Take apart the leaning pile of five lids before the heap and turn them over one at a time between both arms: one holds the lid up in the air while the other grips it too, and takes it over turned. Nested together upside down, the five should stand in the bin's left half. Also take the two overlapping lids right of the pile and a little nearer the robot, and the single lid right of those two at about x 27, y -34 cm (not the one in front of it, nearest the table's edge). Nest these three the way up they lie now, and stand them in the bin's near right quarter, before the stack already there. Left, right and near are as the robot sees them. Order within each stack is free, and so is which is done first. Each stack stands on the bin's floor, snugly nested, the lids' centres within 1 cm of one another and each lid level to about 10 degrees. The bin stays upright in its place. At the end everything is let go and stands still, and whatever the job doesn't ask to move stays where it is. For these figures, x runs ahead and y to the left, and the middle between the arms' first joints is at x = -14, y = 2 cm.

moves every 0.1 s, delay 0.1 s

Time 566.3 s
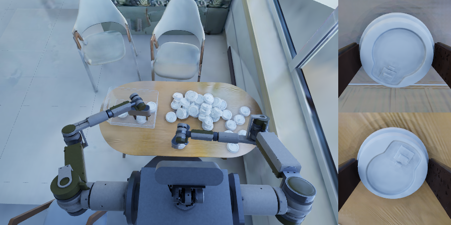C564 R512817343499600500440500420073 L445816388500600500599500490077

R500502500 L500503500
R500502500 L500502500
R500502500 L500502500
R500502500 L500502500
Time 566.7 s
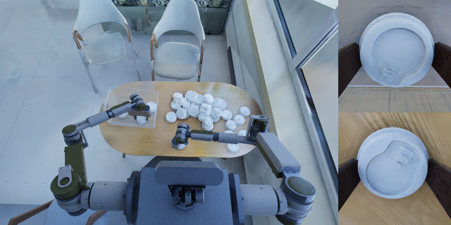C564 R513818343499600500440500420073 L445817388500600500599500490077

hold
hold
hold
hold
R500500499500500500514 L500500500500500500514
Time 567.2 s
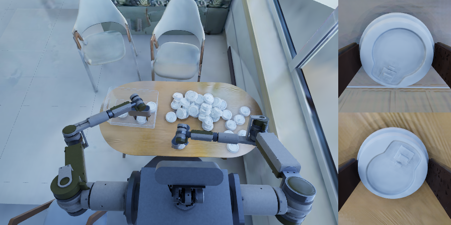C564 R513818343499600500440500420073 L445818388500600500599500490077

R500500500500500500512 L500500500500500500507
R500500500500500500507
hold
hold
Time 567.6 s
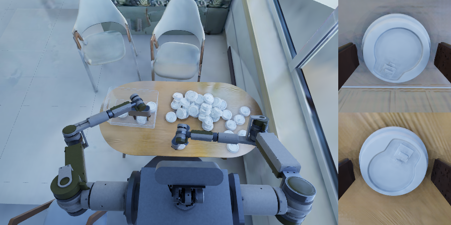C564 R513818343499600500440500420086 L445818388500600500599500490084

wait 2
R500494500 L500494500
R500489500 L500488500
R500487501 L500487500
R500486501 L500487500
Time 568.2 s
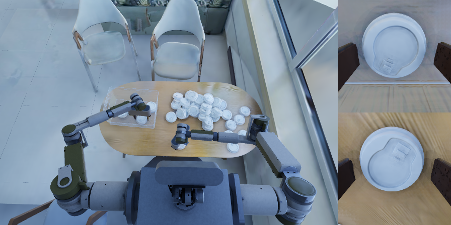C564 R512815342499600500441500420086 L446815388500600500599500489084

R500487500 L500487501
R500489500 L500488501
R500491501 L500491500
R500493500 L500493500
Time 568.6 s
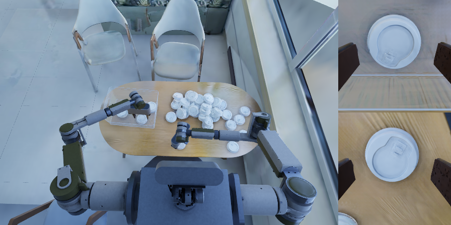C564 R512810342499600500441500420086 L446810388500600500599500489084

R500495500 L500495501
R500496500 L500496501
R500498500
hold
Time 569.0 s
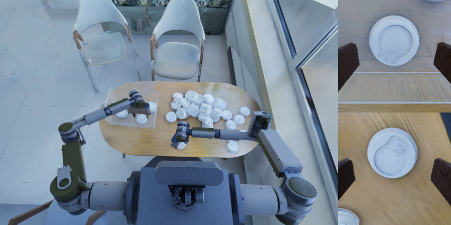C564 R512808342499600500441500420086 L446808388500600500599500489084

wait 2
R506501503
R522505509499504500500
R543509518499508499500
R562511524499510499500
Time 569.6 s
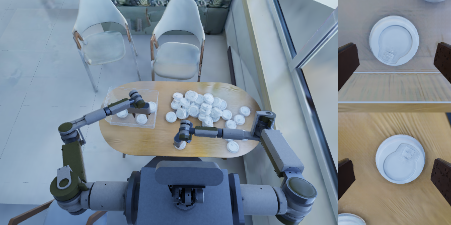C564 R522810346500600499436499423086 L446808388500600500599500489084

R577510526499512499500
R588507525500515499500
R595503522500516499500
R595499516500516499500
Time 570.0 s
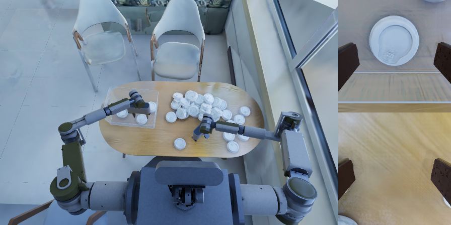C564 R552813354500600498424499436086 L446808388500600500599500489084

R589495510501516499500
R580493505501514499500
R567492502501512500500
R550492500501510500500
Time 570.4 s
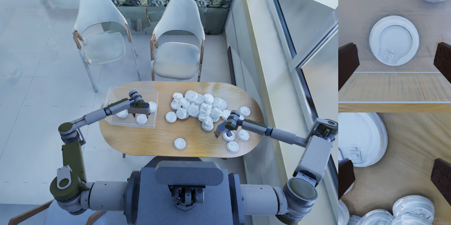C564 R587811356500600499411500454086 L446808388500600500599500489084

R530494499501506500500
R511498499
R503500500
hold
